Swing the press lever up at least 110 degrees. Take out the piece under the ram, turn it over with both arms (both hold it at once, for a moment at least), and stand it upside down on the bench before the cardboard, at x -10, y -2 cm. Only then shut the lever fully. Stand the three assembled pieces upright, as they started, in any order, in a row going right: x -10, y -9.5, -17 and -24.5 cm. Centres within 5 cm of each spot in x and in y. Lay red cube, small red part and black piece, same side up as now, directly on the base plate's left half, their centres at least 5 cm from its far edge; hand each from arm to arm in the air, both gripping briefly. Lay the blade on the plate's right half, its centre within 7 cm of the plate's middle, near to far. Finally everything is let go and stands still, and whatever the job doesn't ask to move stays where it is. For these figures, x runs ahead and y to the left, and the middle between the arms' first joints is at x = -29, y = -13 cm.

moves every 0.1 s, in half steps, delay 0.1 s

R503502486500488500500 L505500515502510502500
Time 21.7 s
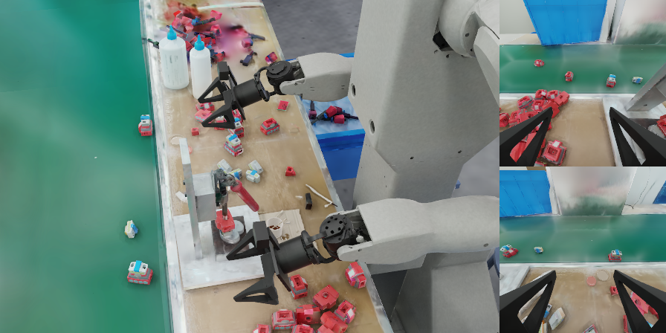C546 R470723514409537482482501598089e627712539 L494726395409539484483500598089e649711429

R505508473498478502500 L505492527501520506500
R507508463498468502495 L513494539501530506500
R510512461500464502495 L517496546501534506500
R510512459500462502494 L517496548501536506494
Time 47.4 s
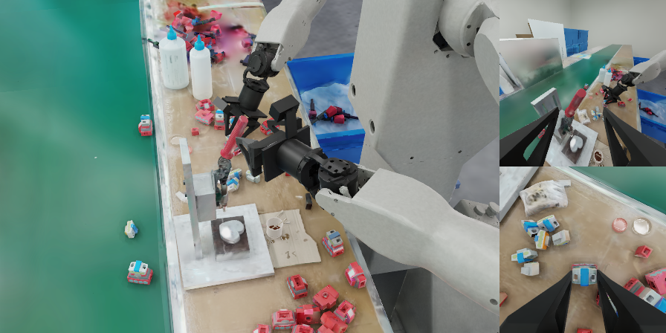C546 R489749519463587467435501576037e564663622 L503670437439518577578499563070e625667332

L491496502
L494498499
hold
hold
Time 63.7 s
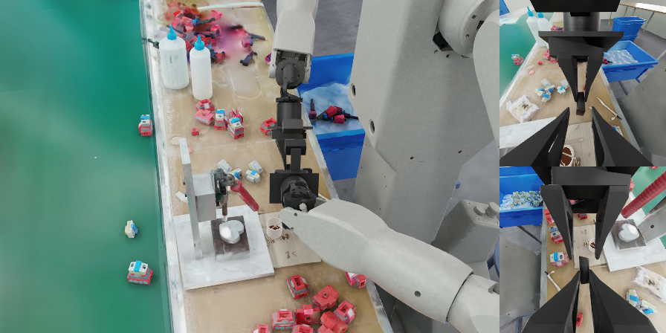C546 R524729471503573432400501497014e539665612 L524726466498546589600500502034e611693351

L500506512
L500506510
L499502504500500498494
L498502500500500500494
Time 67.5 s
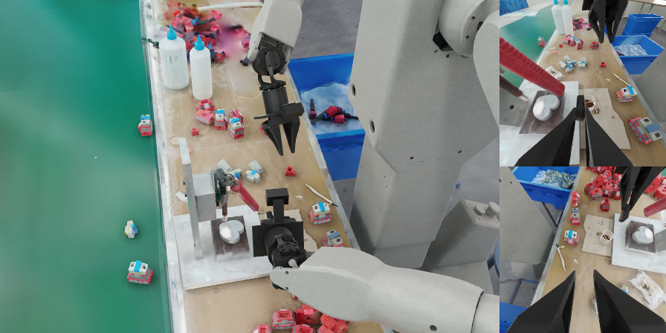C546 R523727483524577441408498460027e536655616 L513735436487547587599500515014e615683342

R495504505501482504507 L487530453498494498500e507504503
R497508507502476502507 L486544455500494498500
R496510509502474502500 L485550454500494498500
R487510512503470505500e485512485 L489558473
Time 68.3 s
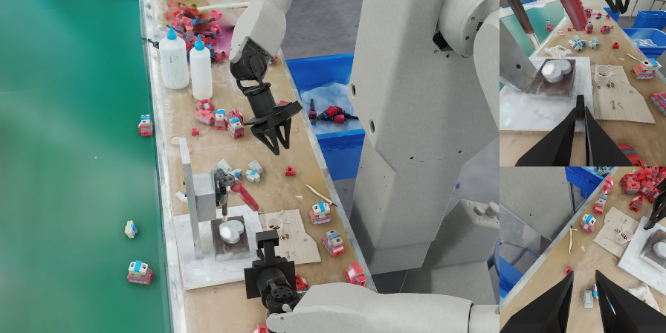C546 R521732489542581459432498426033e530657612 L508750425483547586598499520014e615687345

R487510514503462507500 L500512492
R489512514505460507500 L502512492496498499514
R493514515505460505500 L502512492496498499514
R491514513503460505500 L501508494498500500510
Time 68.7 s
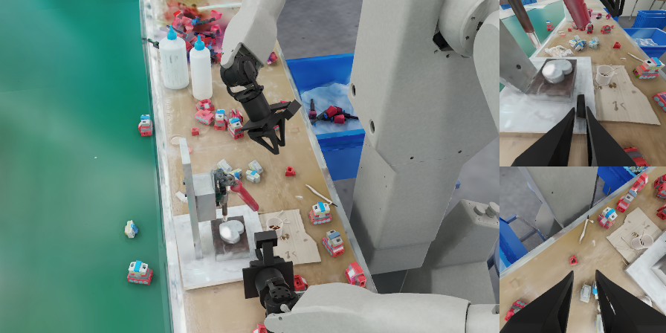C546 R519735493548584475456498410033e525658607 L508751424482548586598500520022e615688346

R491514515503460505500
R498526512504468503500
R505534505502476502500e496526481
R509534504502482502500e501526484
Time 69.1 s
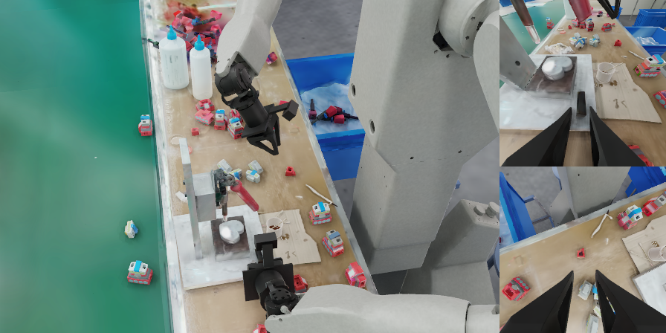C546 R518739497549586490480500402033e520660603 L508752424482548586598499521027e615688346

R516526503502488498500
R514520501500494498500
R511518498
R512518500
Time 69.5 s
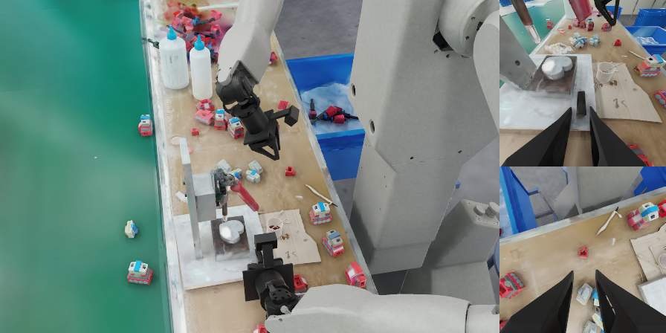C546 R519743497549587494486500401033e520663601 L508752424482548586598499521027e615688346

R514520501
R513518498
R511518498
R511514498
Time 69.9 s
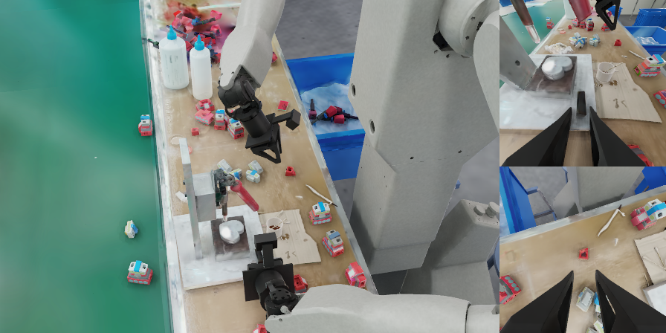C546 R520746497549587494486500401033e521664601 L508752424482548586598499521027e615688346

R511510498
R509504498
R506504499
R504504499
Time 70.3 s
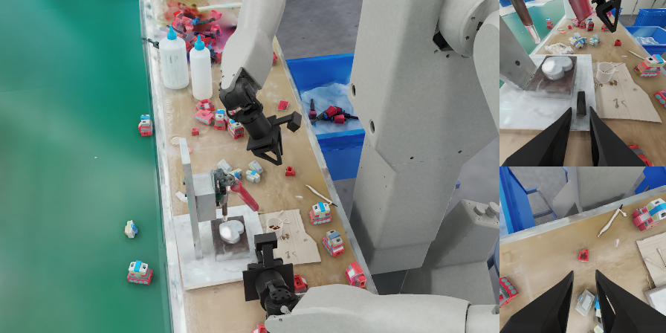C546 R520747497549587494486500401033e521665601 L508752424482548586598499521027e615688346

R504502499
R506502499
R504502499
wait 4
R508512502500498500500 L502478490
R516526501500494500500 L503456482
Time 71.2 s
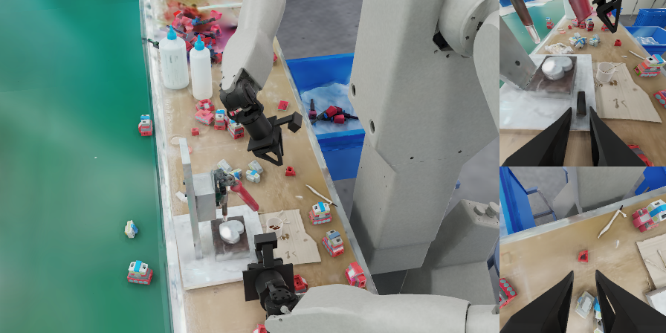C546 R521747497549587494487500401033e521665600 L508752424482548586598499520027e615687345

R520530502 L517440497500494500500
R517528497 L528438516500490500500
R511524498e513522494 L543448531500492498500
R506520499e515522497 L550466545501492496500
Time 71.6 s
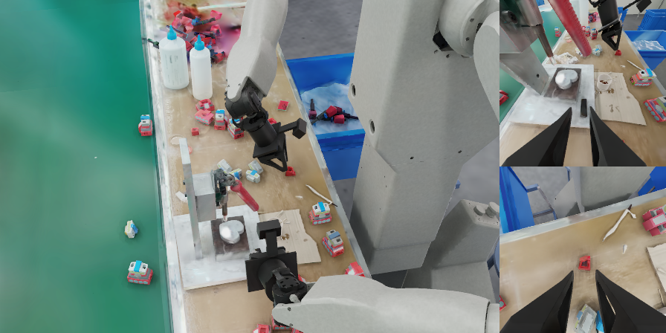C546 R524753497549587495490500401033e522668599 L509740423477549584597502526027e619681340

R512518500 L543470553502488498500
R510516500 L547470560503488496500
R504510499 L536478544503492496500
R500504498500500500494 L535478541502492498505
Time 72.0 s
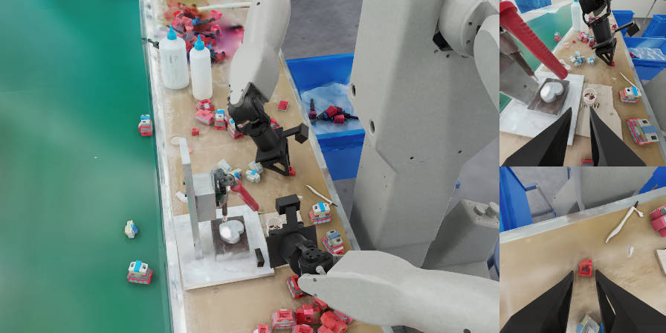C546 R526756497550587495490500401033e524671599 L518733434471548583594500533027e625677339

R498500500500500500494 L532476545500486500505
R498500500500500500489 L544470557500488498500e540502514
R498500500500500500489 L539478548502494498500e532506514
R498500500500500500489 L534482543502492498500
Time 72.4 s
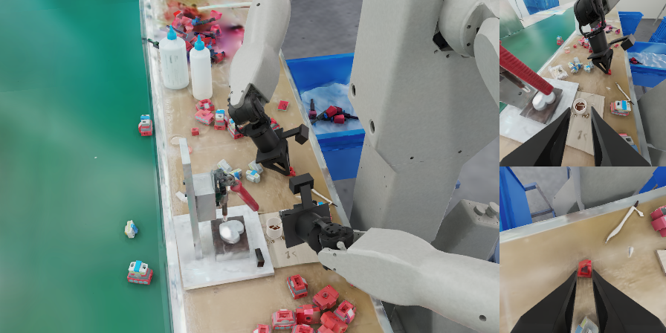C546 R526757497550587495490500401022e524671599 L524728442464548580591500541032e631676340

R500500500500500500490 L527480540502488498500
R500500500500500500494 L528476542502490498500
R498500500500500500494 L527480538502494498500
R500500500500500500494 L521486529502494500500
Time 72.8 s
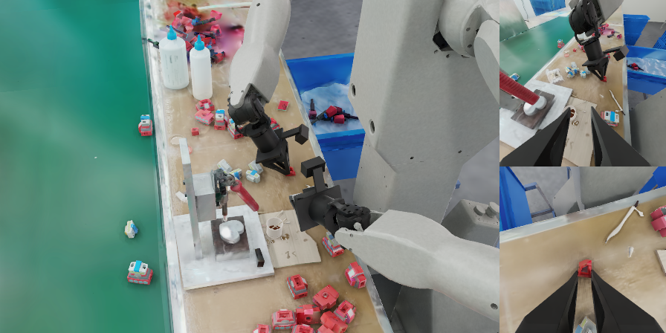C546 R526757497550587495490500401019e524671599 L528724449459547578588500547032e636677342

R500500500500500500504 L513492519
L513494517
L509492514500496498500
L509490514
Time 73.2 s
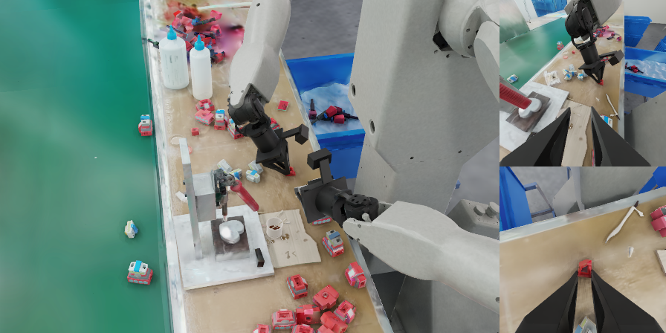C546 R526757497550587495490500401019e524671599 L530722452456547577587500549032e638677344

L511492516
L509494514500496500500
L508494514
L510496512
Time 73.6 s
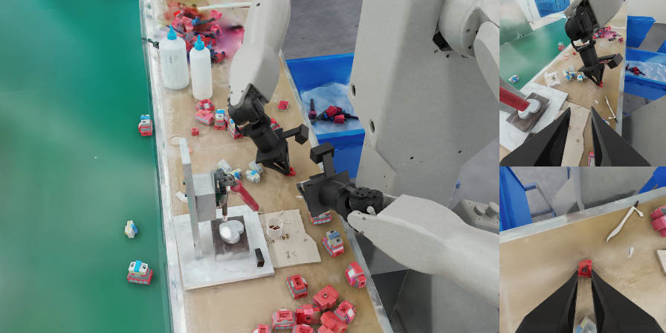C546 R526757497550587495490500401019e524671599 L532721454454547575586500552032e639678345

L505498507
hold
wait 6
R500476500
R500452500
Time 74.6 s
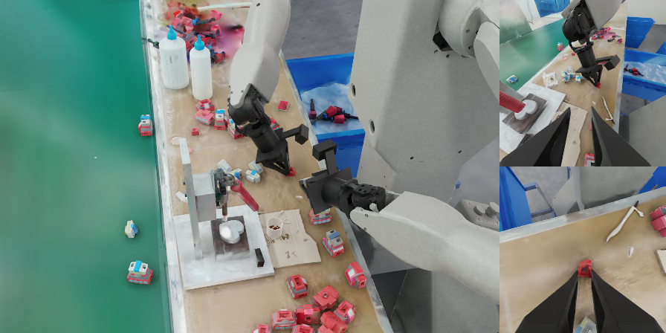C546 R526757497550587495490500401019e524670599 L533721456455547576586500552032e640679345

R498432498500506498500
R487424495500514500500
R484434497500512502500
R492456490496522497500
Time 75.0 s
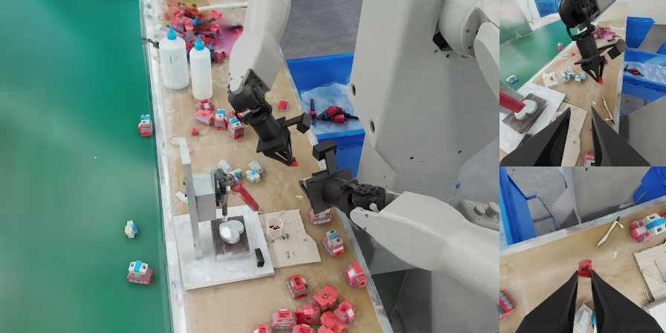C546 R526745495551586492485500401019e524667601 L533721456454547576586500552032e640679345

R492468478495534493500
R494476476496538491500
R494482476498538491500e526504515
R496484477498538491500e528508516
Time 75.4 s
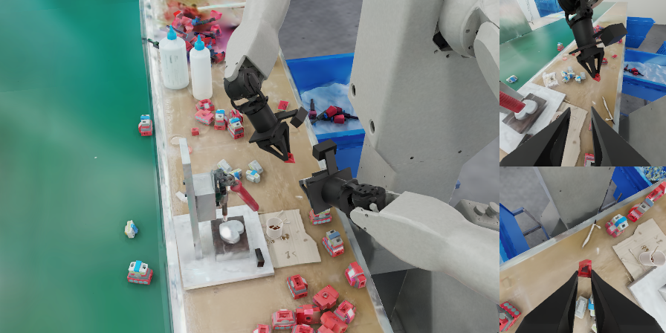C546 R523738490551583478463498407019e525665604 L533721456454547576586500552032e640679345

R503486476496538491500
R504486478496538489500
R500486480496538489500
R496482477496538491500
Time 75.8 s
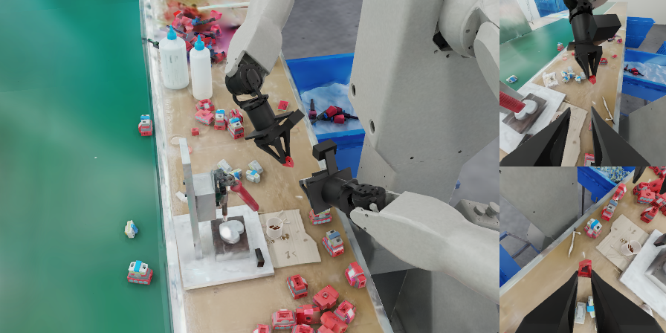C546 R523734483548579461439498421019e529666606 L533721456454547576586500552032e640679345

R496482477498538491500
R504486478498534491500 L493508513
R506490479497528493500 L487514524
R507492483499520494500 L484512529
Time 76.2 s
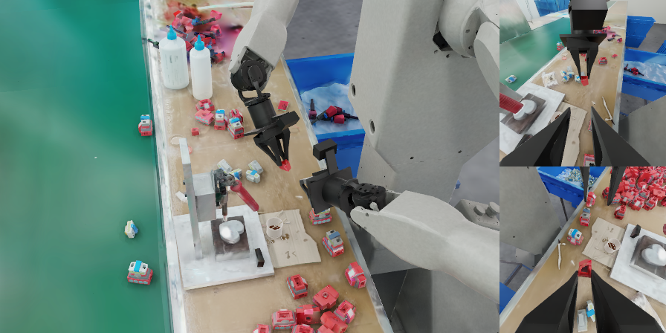C546 R521731477539575446420499440019e532667608 L533722458455547576586499552032e640680347

R506494489499512496500 L481508515
R506494489498506498500 L482506509
R508498489 L488508510
R511498488 L488510510
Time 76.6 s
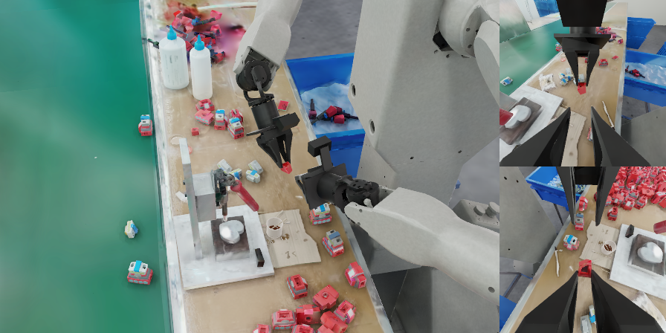C546 R522730475536574443416500447019e534668608 L530723461454547576585499552032e639685351

R511496484500502500500 L491508513
R511496486 L490508510
R511498486 L488508510
R508500489 L491506506
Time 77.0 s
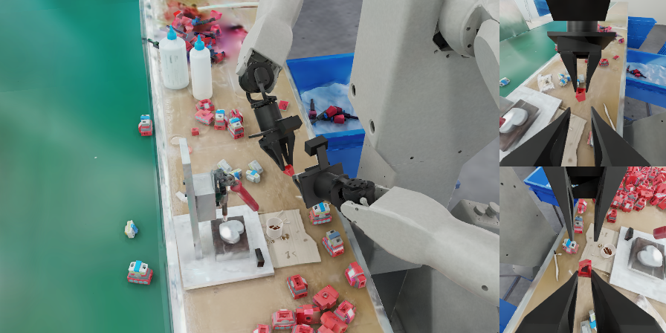C546 R523730472536574442415500448019e533669607 L529725464454547576585499552032e638688353

R505498495 L493502503
R504498499
Re508506502
hold
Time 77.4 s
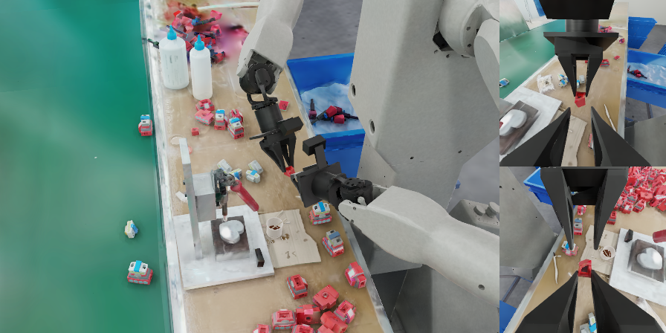C546 R523729471536573442415500448019e533670606 L528725464454547576585499552032e637689354

R506502501
hold
hold
hold
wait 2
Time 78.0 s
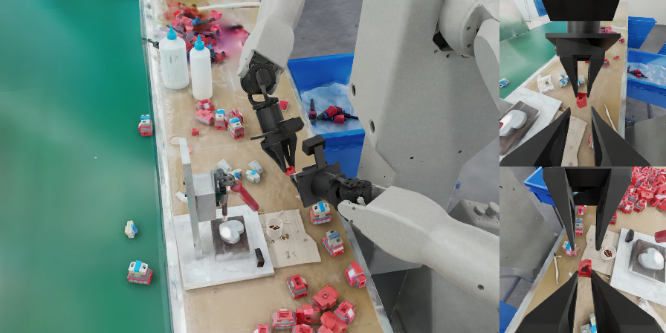C546 R524730471536573442415501448019e534671606 L528725464454547576585499552032e637690354

hold
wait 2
L497504507
L495506515
L492506519
